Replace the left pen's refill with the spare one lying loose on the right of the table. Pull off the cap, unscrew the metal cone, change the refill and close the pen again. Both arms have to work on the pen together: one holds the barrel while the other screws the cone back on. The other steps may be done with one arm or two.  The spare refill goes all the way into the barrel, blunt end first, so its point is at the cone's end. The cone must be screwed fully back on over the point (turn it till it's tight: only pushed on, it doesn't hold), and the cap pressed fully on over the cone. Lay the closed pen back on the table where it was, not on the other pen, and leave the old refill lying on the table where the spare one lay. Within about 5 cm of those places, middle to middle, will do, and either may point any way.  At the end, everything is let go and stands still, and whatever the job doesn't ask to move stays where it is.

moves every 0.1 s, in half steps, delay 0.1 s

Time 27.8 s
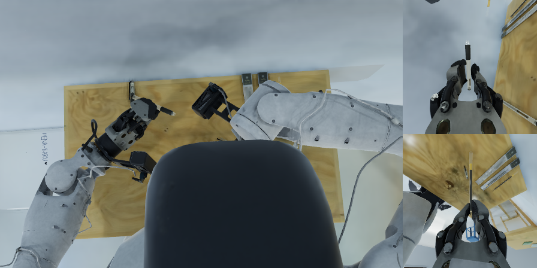C581 R525770291494600502561502579003e605704277 L474776310575494566529592475010e416740200

R447450490496474494498
R451474506500484496498e441450534
R459496513498492498498e450464524
R464506523
R479506516
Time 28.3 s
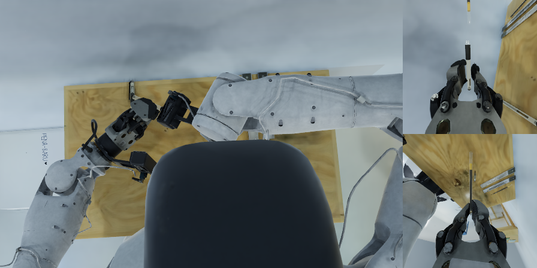C581 R512762290498600497546503589003e590689288 L474776310575494566529592475010e416740200

R487504507
R492502505e485464507
R492502503e483456509
R499496510
R500498506
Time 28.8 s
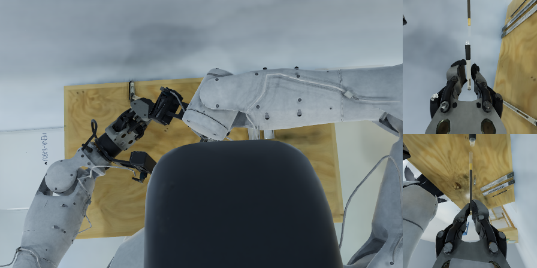C581 R509764292498600497546503589003e586685290 L474776310575494566529592475010e416740200

hold
hold
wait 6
R496496500
R494494502
R492496503e486470503
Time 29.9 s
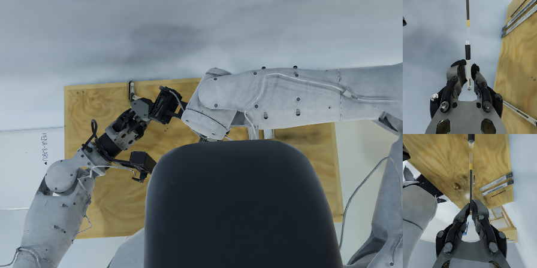C581 R508763292498600498546503589003e585684290 L474776310575494566529592475010e416740200

R494500506e484462505
R497502510
R495504508
R496502504
Re494486502
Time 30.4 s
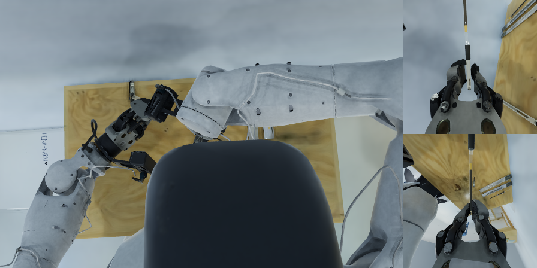C581 R506763293498600498546503589003e582679291 L474776310575494566529592475010e416740200

Re494486500
hold
hold
hold
R500504502
R498506502
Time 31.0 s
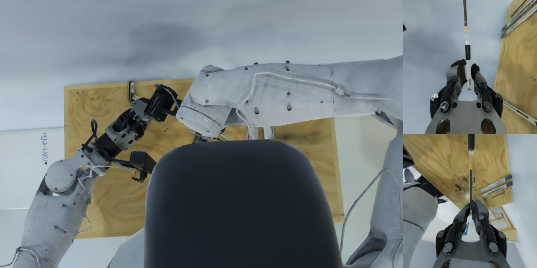C581 R506763293498600498546503589003e581677291 L474776310575494566529592475010e416740200

R494508504
R490508503e480482502
R492506503e484480501
hold
hold
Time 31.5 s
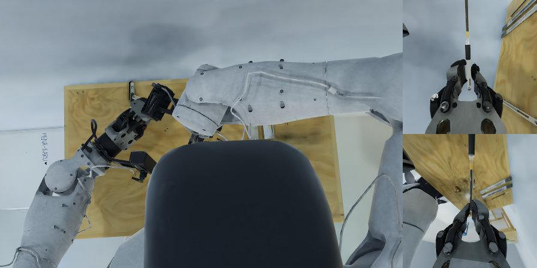C581 R505765294498600498546503589003e578676291 L473776310574494567529592475010e416740200

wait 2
R485506507
R471512514
R462518519
R460520519
R458522519
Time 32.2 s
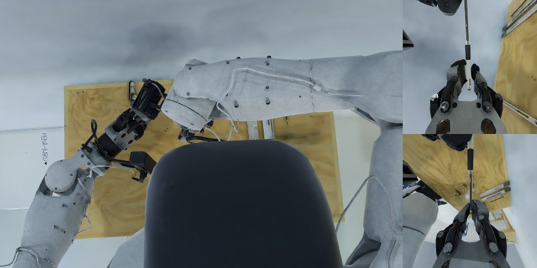C581 R499767297498600498546503589003e573677292 L474776310574494566529592475010e416740200

R458522519e452506500
R463520517e454504499
R467518518
R479512510500500500514
R492506503500500500512
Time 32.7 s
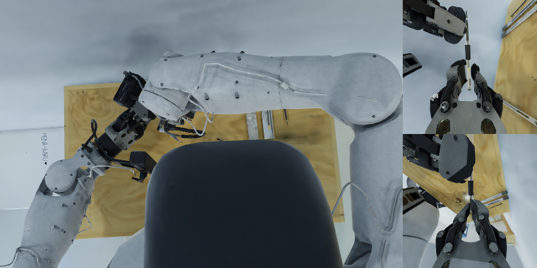C581 R490771302498600498546503589004e562679292 L474776310574494566530592475010e416740200

R500504500500500500508
hold
hold
hold
hold
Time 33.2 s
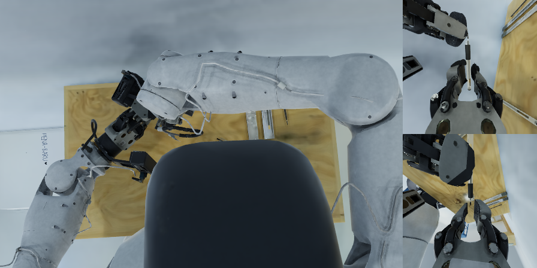C581 R489772302498600498546503589014e562679292 L474776310574494566530592475010e416740200

hold
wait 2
R508478497
R517458491
R539442483
R562442471
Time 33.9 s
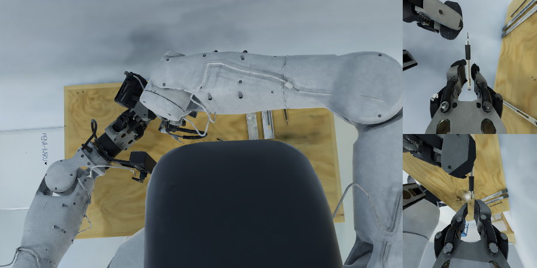C581 R492767300498600498546503589014e566677292 L474776310574494566530592475010e416740200

R573466465502494500500
R573488463502488500500
R571538463500478500500
R567576465500470500500
R571602459498466498506
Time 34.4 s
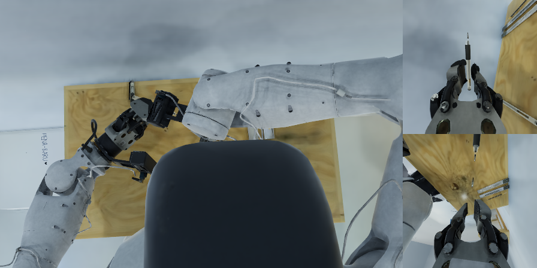C581 R509767292498600499535502594014e582673291 L474776310574494566530592475010e416740200

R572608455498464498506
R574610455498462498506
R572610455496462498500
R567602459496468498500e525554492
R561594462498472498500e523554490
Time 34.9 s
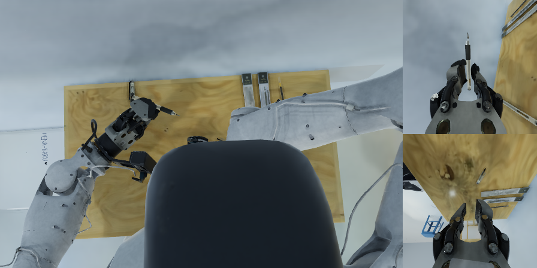C581 R526794283498600499501501600021e588682289 L474776310574494566530592475010e416740200

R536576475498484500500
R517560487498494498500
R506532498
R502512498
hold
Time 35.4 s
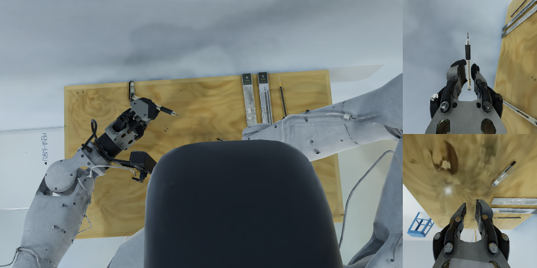C581 R533808278499600498490502599021e590691288 L474776310574494566530592475010e416740200

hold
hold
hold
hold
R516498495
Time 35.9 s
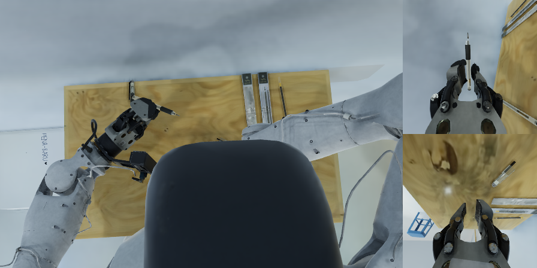C581 R533808279499600498490502599021e590691288 L474776310574494566530592475010e416740200

R535496491
R569492485
R588490483
R588490481
R574492481e569486461
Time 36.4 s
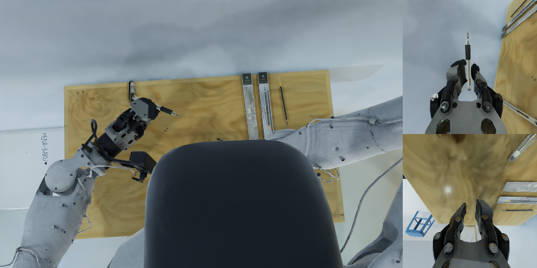C581 R546808275499600498489502599021e600688285 L474776310574494566530592475010e416740200

R545502489e546500471
R523512494
R506510496
R504504498
hold
